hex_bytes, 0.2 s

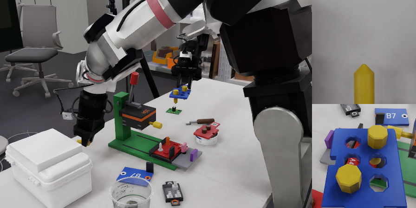R 108 394 1113, -22 58 -79, -96 0 27, 30. L -236 531 925, -22 97 10, 39 -1 92, 17. Camera 590, 0 39 92, 100 0 0

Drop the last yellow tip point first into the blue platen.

800800800800800800CB07EA8047ED7FC7E37E8F75
